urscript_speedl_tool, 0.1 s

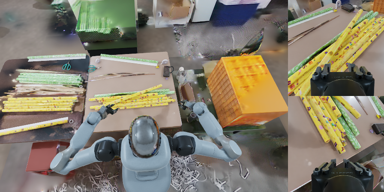R 321 1336 603, -33 78 53, 42 -38 83, 20. L -271 1289 552, 41 67 63, 77 12 -62, 48. Camera 1435, -1 89 45, 100 1 0

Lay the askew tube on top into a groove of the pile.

speedl(in_tool([-0.010, 0.061, 0.071, 0.20, -0.16, -0.65]), a=5) # right
rq_move(205) # right
speedl(in_tool([0.079, -0.017, 0.120, -0.28, -0.11, 0.33]), a=5) # left
rq_move(135) # left
